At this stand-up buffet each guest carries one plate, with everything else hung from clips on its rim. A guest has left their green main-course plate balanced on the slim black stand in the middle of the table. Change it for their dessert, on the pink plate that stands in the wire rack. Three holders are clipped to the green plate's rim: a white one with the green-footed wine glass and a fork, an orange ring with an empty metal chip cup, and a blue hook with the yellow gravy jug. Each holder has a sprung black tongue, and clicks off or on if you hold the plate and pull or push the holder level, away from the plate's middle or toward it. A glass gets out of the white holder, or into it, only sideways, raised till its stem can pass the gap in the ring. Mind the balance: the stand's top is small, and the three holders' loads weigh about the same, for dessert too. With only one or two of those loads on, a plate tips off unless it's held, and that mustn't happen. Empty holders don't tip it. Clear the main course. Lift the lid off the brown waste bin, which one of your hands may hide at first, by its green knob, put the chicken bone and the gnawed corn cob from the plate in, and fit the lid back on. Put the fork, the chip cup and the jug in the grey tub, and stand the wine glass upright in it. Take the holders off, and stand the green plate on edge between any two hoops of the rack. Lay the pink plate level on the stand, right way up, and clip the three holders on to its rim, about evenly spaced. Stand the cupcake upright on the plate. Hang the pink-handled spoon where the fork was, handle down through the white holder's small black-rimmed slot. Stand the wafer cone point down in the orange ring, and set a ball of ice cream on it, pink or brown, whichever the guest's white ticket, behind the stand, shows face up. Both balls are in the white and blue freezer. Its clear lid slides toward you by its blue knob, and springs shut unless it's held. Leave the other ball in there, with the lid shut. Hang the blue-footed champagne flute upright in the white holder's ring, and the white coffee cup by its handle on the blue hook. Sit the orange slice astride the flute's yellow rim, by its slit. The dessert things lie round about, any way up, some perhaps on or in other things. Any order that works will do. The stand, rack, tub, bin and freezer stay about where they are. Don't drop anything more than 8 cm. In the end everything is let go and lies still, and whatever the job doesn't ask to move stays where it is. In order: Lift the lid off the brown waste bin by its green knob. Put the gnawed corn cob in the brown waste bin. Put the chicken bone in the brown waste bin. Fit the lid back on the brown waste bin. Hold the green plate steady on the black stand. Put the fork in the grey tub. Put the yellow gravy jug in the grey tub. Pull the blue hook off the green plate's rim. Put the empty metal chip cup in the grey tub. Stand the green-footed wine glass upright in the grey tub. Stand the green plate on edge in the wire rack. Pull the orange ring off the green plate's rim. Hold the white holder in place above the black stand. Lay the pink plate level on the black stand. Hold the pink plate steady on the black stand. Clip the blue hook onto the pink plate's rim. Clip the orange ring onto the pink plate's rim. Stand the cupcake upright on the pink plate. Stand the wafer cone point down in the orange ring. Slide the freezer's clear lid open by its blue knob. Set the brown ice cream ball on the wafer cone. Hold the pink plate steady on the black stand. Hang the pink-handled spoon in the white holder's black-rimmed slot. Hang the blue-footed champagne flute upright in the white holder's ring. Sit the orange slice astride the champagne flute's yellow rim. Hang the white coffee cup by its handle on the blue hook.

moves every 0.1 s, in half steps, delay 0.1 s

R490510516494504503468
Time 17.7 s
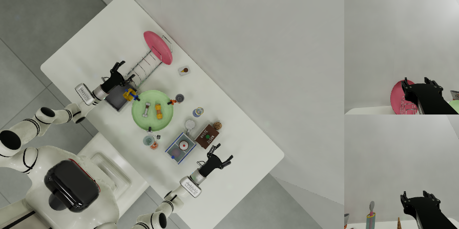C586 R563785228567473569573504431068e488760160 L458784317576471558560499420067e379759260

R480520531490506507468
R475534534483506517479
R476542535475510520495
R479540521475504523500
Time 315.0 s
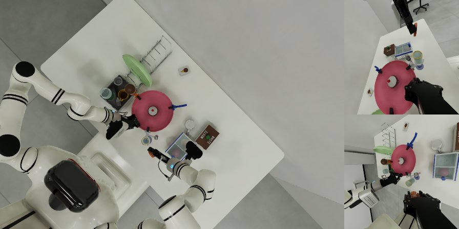C586 R484785228441576529553563443038e508676194 L466810256556582485432535436004e379722296

R482514513497512520490
R484514510499510513490
R484512518500512514490
R486514514499510516490
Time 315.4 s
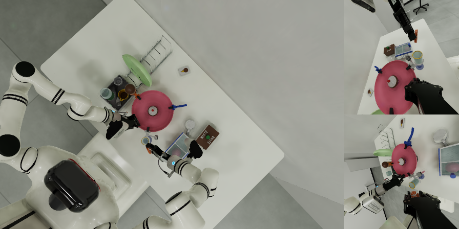C586 R481787231435568534539568438038e511684194 L466810256556582485432535436004e379722296

R487512510499508513490
R489510508500508508490
R489508508500506508490
R490508510500506508490
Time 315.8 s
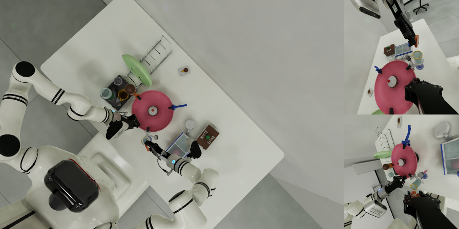C586 R479789233432563537531570436038e513689194 L466810256556582485432535436004e379722296

R489508511500506508490
R490506510500506508490
R493504504500504506490
R496502501
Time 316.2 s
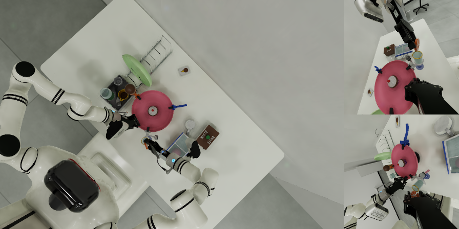C586 R478791235431560540525572435038e514693194 L466810256556582485432535436004e379722296

R496500501
hold
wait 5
R501504499500502497490
R504510499499504493490
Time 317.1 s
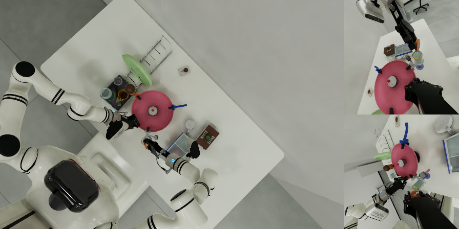C586 R477791235431560540524572435038e514693194 L466810256556582485432535436004e379722296

R507514501500504494490
R506514503
R503510500
R501510501
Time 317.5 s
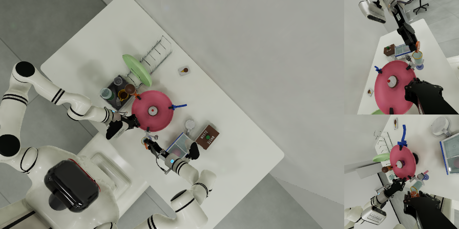C586 R478794235433562541525571434038e514694194 L466810256556582485432535436004e379722296

R501512501
R500512500
R500510500
R501508501
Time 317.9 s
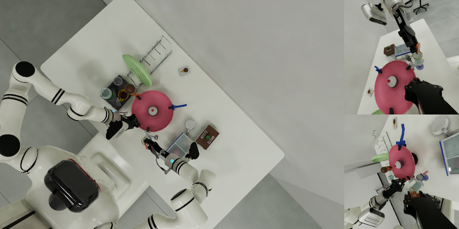C586 R478795235433562541525571434038e514695194 L466810256556582485432535436004e379722296

R501508501
R501508501
R500504500
R503502500
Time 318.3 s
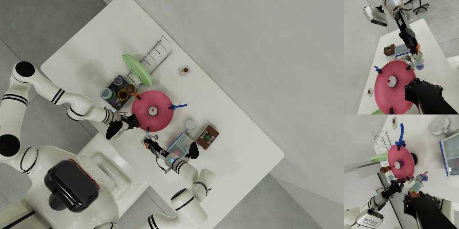C586 R478797235433562541525571434038e514696194 L466810256556582485432535436004e379722296

hold
hold
hold
hold
R500500500497500500514
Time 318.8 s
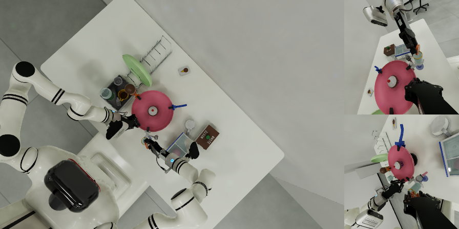C586 R478797235433562541525571434038e515697194 L466810256556582485432535436004e379722296

R500500500497500500513
R500500500500498500509
hold
hold
